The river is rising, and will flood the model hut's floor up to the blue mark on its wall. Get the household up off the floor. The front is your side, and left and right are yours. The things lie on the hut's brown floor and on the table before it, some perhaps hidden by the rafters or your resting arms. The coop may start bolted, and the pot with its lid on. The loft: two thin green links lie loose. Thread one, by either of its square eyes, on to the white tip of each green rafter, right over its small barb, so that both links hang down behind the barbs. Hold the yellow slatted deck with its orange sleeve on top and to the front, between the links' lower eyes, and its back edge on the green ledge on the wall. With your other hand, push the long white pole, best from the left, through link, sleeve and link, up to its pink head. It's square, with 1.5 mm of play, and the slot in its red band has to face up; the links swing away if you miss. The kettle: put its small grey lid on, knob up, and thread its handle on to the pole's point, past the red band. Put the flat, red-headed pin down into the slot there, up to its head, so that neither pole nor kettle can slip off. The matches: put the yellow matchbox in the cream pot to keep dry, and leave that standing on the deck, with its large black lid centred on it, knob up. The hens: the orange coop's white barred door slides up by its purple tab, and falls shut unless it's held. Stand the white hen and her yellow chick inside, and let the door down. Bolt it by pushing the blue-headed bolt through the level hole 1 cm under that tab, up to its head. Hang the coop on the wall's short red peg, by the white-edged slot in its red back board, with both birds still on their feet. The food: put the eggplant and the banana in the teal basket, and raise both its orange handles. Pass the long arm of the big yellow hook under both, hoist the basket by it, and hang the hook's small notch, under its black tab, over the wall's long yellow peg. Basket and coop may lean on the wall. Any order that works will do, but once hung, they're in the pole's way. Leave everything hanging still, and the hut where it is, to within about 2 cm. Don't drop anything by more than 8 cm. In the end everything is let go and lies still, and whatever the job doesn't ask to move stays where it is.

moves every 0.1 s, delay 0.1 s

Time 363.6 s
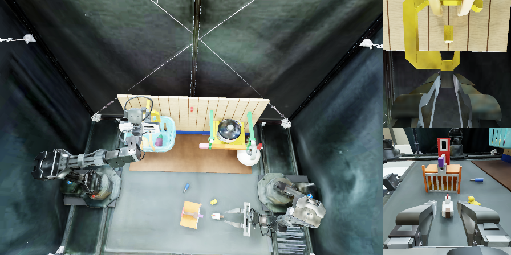C564 R550790271402516515485499401033 L459698369503526596400501503018

L501505505
L500504505
L500504505
L501504504
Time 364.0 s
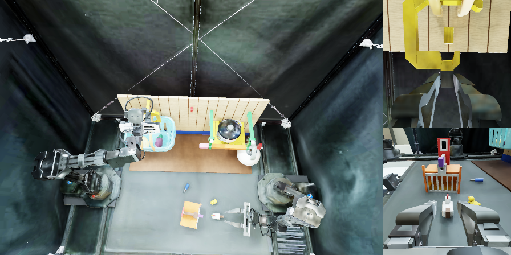C564 R550790271402516515485499401033 L459699370503526596400501503018

L501504503
L501502502
hold
hold
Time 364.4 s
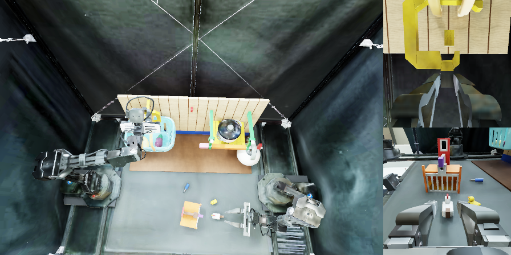C564 R550790271402516515485499401033 L459700370502526596400501502018

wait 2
L499503500
L499506500499500500490
L498508500
L499509500
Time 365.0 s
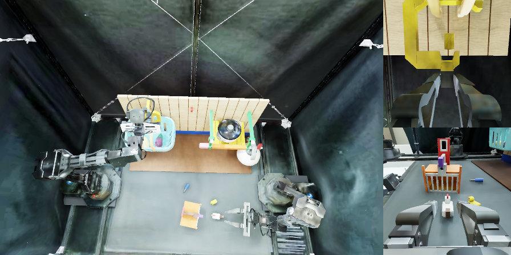C564 R550790271402516515485499401033 L459701371502526596400500502018

L499506499
L499505498
L498506498
L499504499
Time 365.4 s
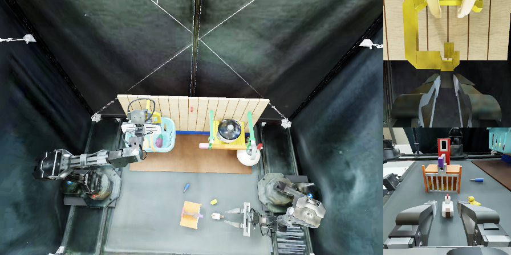C564 R550790271402516515485499401033 L459704371502527596400500502018

L499503498
L499505498
L498503498
L499501499
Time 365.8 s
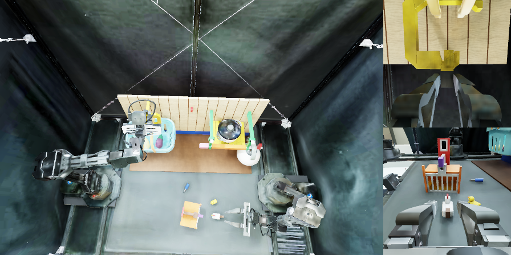C564 R550790271402516515485499401033 L459706371501527596400500501018

L499499498
L500499498
L500499498
L500499498
L499499498
L500499498
L500499498
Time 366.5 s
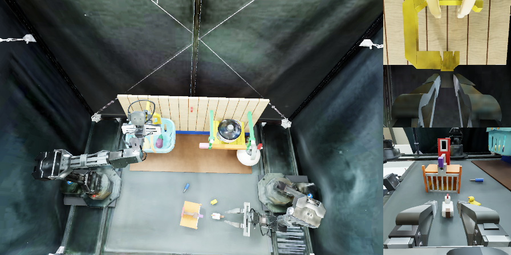C564 R550790271402516515485499401033 L459706371502527596400500502018

hold
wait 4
L500499500500500500520
L500500500500500501520
L500500500499500501515
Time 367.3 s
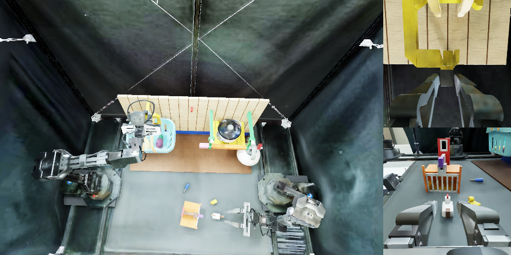C564 R550790271402516515485499401033 L459706371502527596400501502027

hold
hold
hold
hold
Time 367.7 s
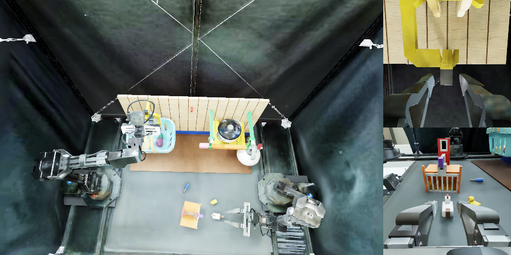C564 R550790271402516515485499401033 L459706370502527596400500502036

L501499493
L501497487
L502496483
L501496485
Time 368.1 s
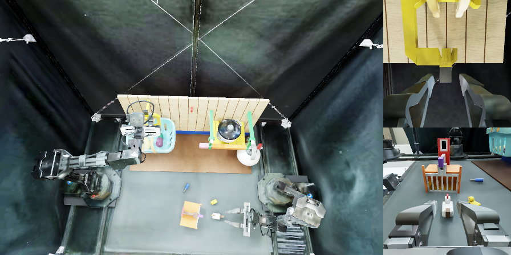C564 R550790271402516515485499401033 L458705369501528596400500501036

L501497488
L500497491
L500497491
L500497491
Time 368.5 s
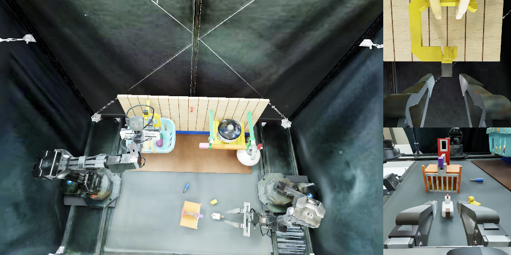C564 R550790271402516515485499401033 L458704364502528596400500502036

L500497491
L500498494
L500498497
hold
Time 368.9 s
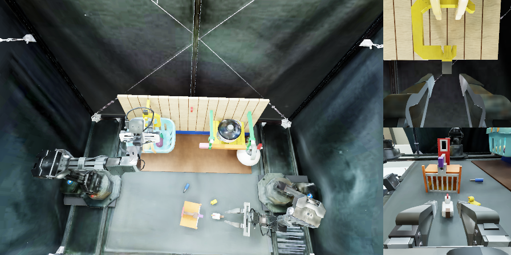C564 R550790271402516515485499401033 L458703361502528596400499502036

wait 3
R496507500
R491521500
R489528503
R491519503
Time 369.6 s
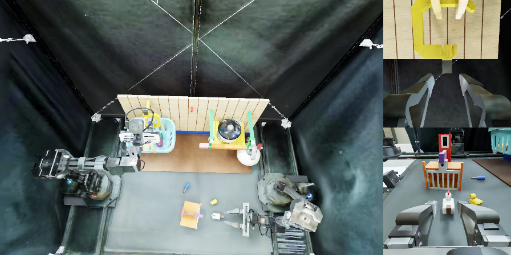C564 R549794271402517514486500401033 L459703361502528596400500502036

R494508501
R497503500
R498501500
R498501501
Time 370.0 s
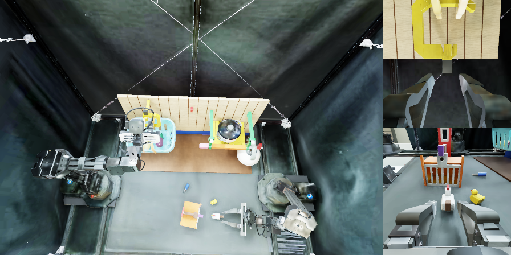C564 R548797271402517514486500401033 L459703361502527596400500502036

R498501501
R498501501
hold
hold
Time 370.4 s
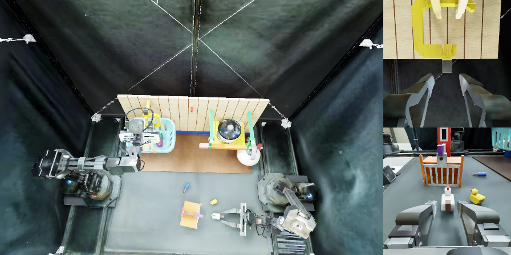C564 R548798271402516514486500401033 L458703361502527596400500502036

hold
hold
R500500500500500500467
R500500500499500500467
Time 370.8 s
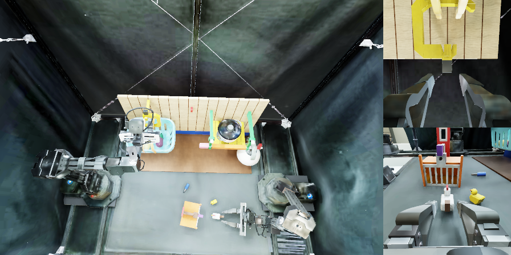C564 R548798271402516514485500401026 L458703361502527596400500502036

R500500500500500500481
R500500500500500500492
R500500500500500500492
R500500500500500500492
R500494500
R500488500
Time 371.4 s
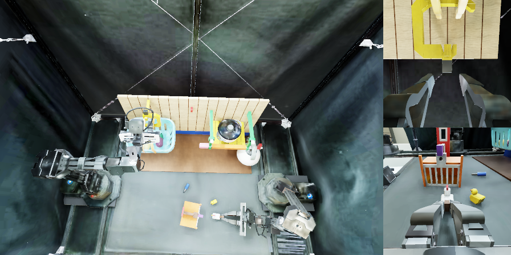C564 R547798271402516514485499401008 L458703361502527596400500502036

R500485500
R501490502
R501495503
R501498502
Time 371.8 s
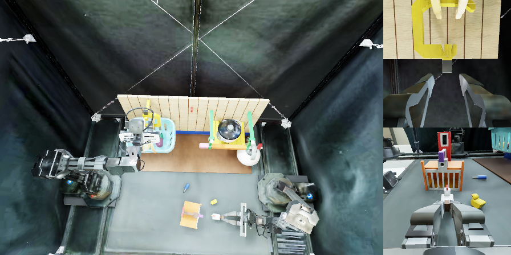C564 R547794270402516514486498401008 L458703361502527596400500502036

R501499502
R501499502
R501499502
R501499502
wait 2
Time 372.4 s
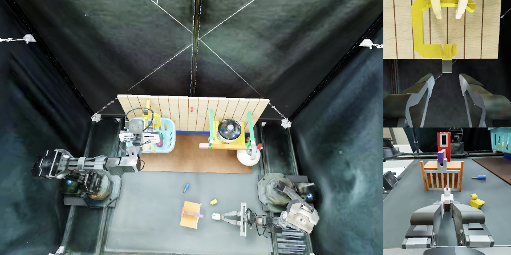C564 R547794271402516514485498401008 L458703361502527596400500502036

hold
hold
R493499494499502501492
R479498483497507504492
R465495472494512506492
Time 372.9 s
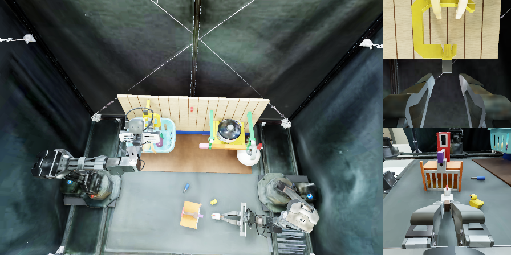C564 R547794271402516515485499401008 L458703361502527596400500502036

R466496474494511505492
R479499484495507503492
R491501493497503501492
R497501495
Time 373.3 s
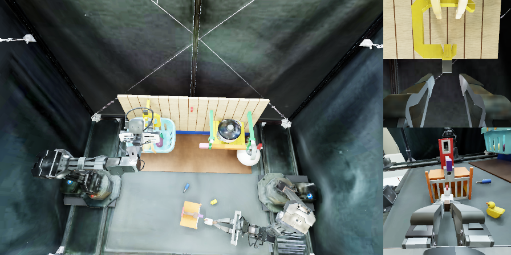C564 R537792264404512526473492404008 L458703361502527596400500502036

R498501496
R498501496
R498501495
R498501497
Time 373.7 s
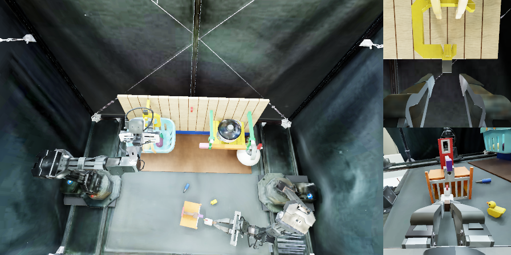C564 R537792264404512527472491404008 L458703361502527596400500502036

R499501498
R500501498
hold
hold
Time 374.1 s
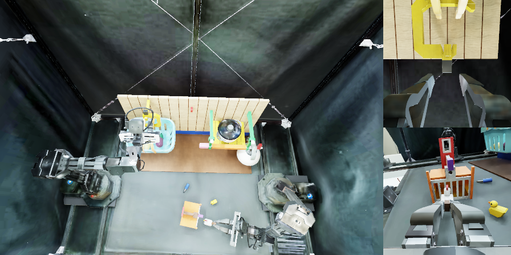C564 R536792263404512527472491404009 L458703361502527596400500502036

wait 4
R497500498502502499492
R490501493504507497492
R485504489505512494492
R486504489503512494492
R493503495501507496492
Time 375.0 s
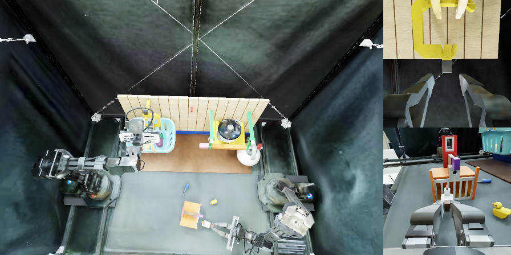C564 R533793260407514535464498407008 L458703361502527596400500502036

R497501500499503499492
R498501502
R498500501
R498499501
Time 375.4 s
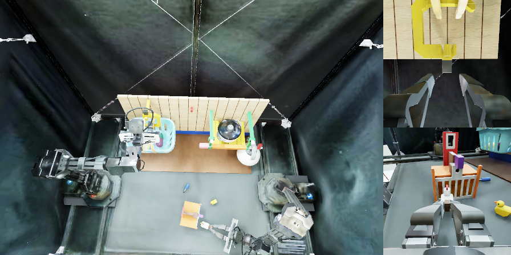C564 R532794259409516539461500408008 L458703361502527596400500502036

R499499501
R499499502
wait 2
R500499499
R500499499
L508502494501504499509
L516505489501508498509
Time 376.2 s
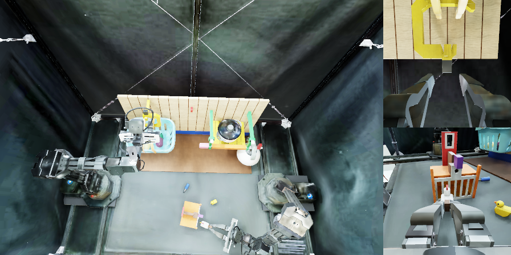C564 R532794259409517539460499408008 L459703361502527596400500502037

L525508480502514498505
L529511475502518498500
L523510479501514499500
L523511478501514498500
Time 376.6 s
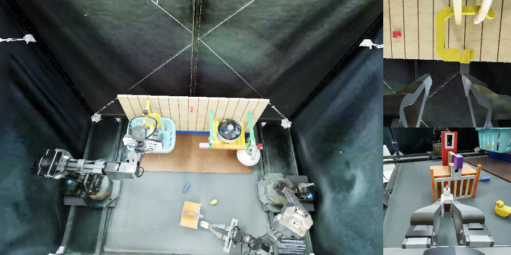C564 R532794259409517539460499408008 L467705354518526595402502518044

L525513477502515498500
L522512479502514499500
L522513477502515499500
L523515475502516498500
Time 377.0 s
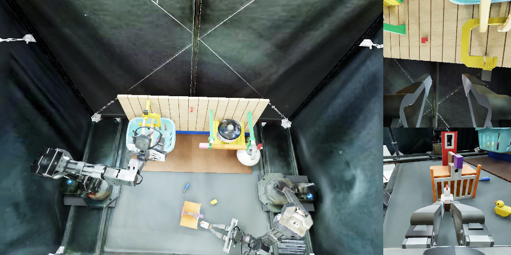C564 R532794259409517539460499408008 L474709347535524591406504535044

L519513478502514498500
L519515476502515499500
L521517474502516498500
L518515477501514499500
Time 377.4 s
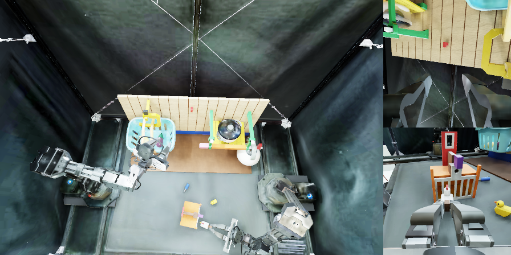C564 R532794259409517539460499408008 L481713339551521584414506551044

L518516475501514499500
L520519473502516499500
L516517477501514499500
L517518476501515500500
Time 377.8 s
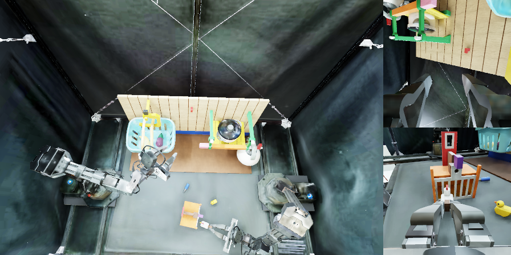C564 R532794259409517539460499408008 L488719330566518573425507566044

L518521474501516499500
L515519478501514500500
L516522477501515501500
L518524474500517501500
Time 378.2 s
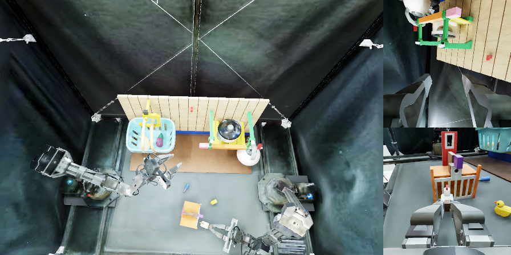C564 R532794259409517539460499408008 L494724322578517560438508578044

L514521479500513501500
L514523479500514502500
L516526477500516503500
L513522483500513503500
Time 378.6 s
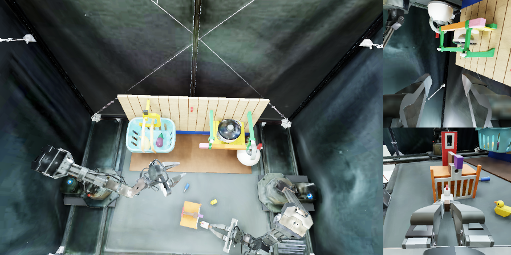C564 R532794259409517539460499408008 L499730313588517544454508589044

L513523482499513504500
L515526478498515505500
L512522483498512504500
L512523482498512505500
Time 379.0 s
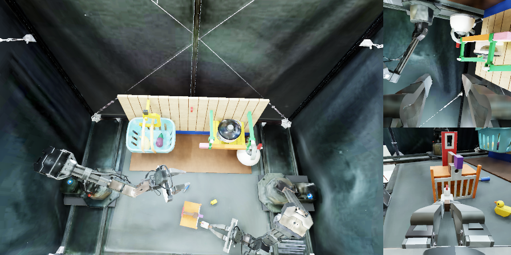C564 R532794259409517539460499408008 L505737305594521527471509595044

L513526478497515507500
L510521485498511506500
L510520484498511507500
L512521480497514509500
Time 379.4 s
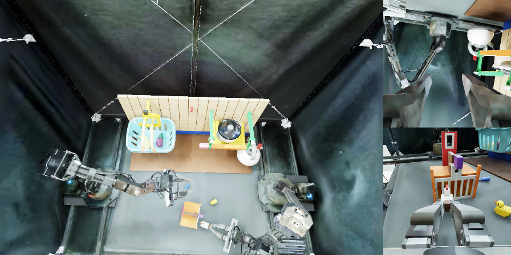C564 R532794259409517539460499408008 L508745298595528511486510599044

L514523475496516511500
L513523476496516512500
L511522477497515514500
L510521479498514515500
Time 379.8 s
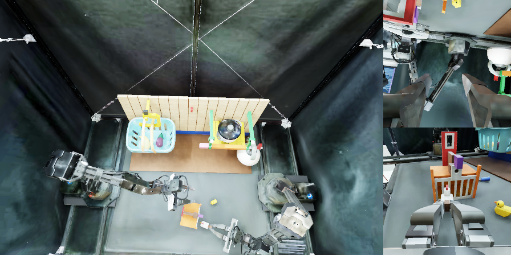C564 R532794259409517539460499408008 L512754288590542490504514599044

L508520481499512516500
L507519483501511517500
L505517486504510517500
L505515488504509517500
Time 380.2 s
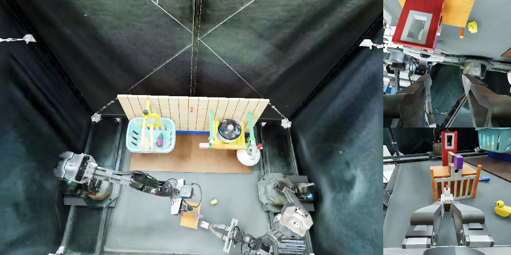C564 R532794259409516539460499408008 L514762281576560476517517597044

L504513490506507518500
L503510491507505518500
L503505491510503517500
L503501488511502516500
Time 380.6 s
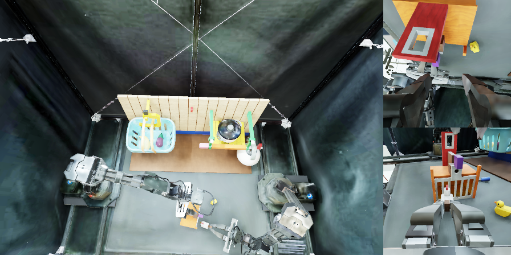C564 R532794259409516539460499408008 L515768278560576476521514597044

L503497488511501512500
L502494488509500508500
L502494489507499506500
L503494490505499503500
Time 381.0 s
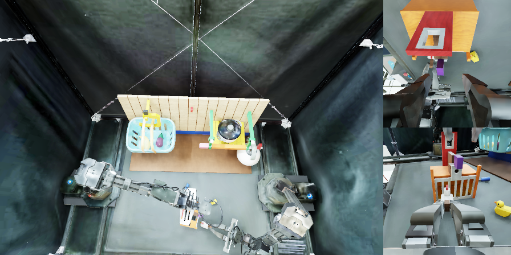C564 R532794259409516539460499408008 L515770274544589488521503598044

L504496490503499502500
L504496491502499501500
L502495493
L502493494
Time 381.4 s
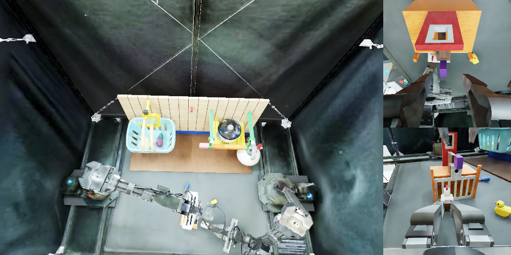C564 R532794259409516539460499408008 L516771272540592494520498598044

L502493495
L502493496
L502493495
L501493496
L501493496
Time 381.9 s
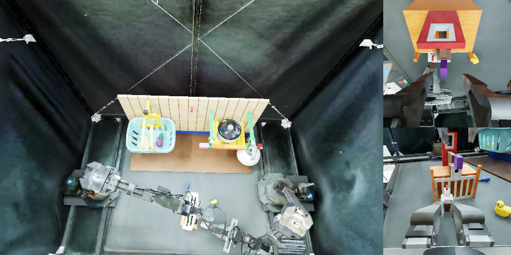C564 R532794259409516539460499408008 L516771272540592494520498598044

L501495497
L501495499
L500496499
L500496500
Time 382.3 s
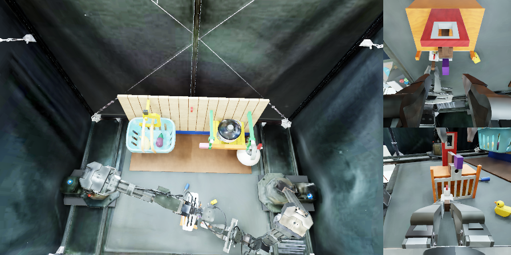C564 R532794259409516539460499408008 L516771271540591493520499598044

L500497500
L500498500
hold
hold
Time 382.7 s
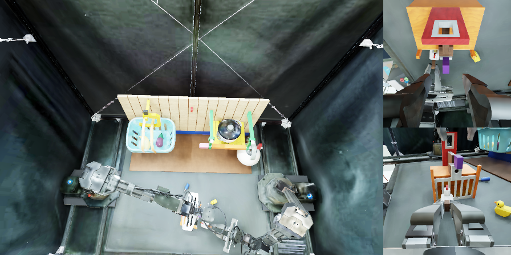C564 R532794259409516539460499408008 L516770271541591493520499598044

hold
L505511498
L513534497
L515545496
L509537498
L503522501
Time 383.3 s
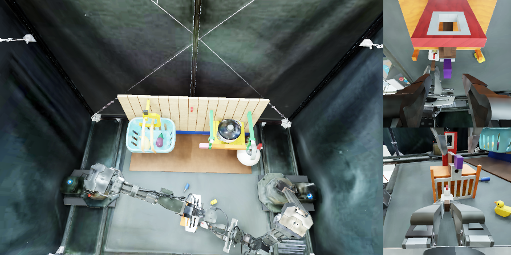C564 R532794259409516539460499408008 L520776270543590492520499598044

L498514502
L497512502
L497512502
L498512503
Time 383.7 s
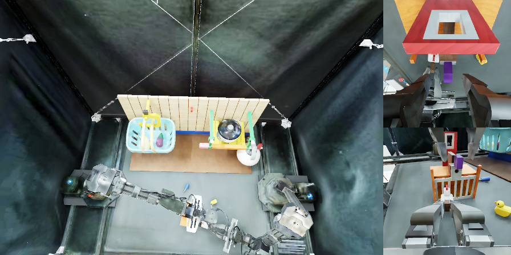C564 R532794259409516539460499408008 L521778269543590492520499598044

L498509502
L498507503
L499504502
hold
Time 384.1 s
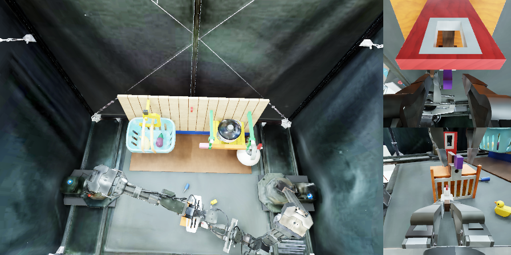C564 R532794259409516539460499408008 L520780270541591493520499598044

hold
hold
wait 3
L500499500500500500460
L500499500500500500460
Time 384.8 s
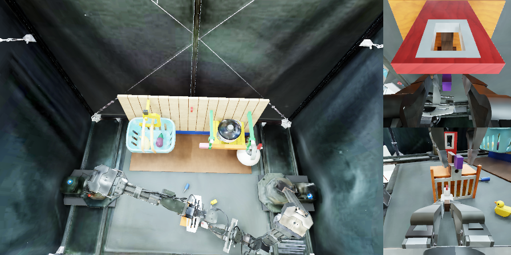C564 R532794259409516539460499408008 L520781270541591493520499598037

L500499500500500500471
L500499500500500500490
L500500500500500500490
L500500499500500500490
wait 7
L500491500
L500483500
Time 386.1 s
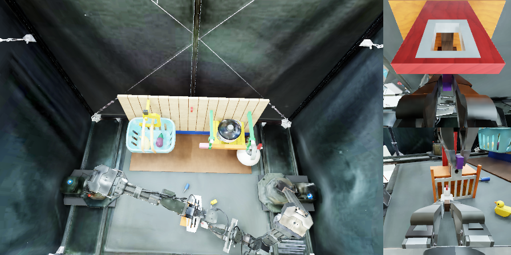C564 R532794259409516539460499408008 L520781270541591493520499598012

L501476500
L502470499
L503467499
L503464499499500497490
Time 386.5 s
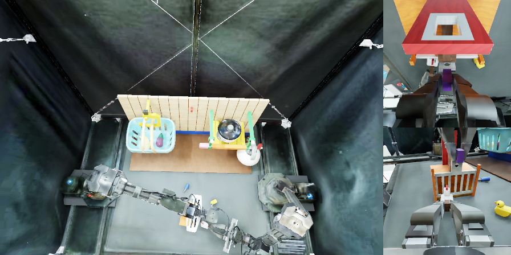C564 R532794259409516539460499408008 L519777270538592494519499598012

L502464498499501497490
L502464499499501497490
L502472499499501497490
L502480499499501497490
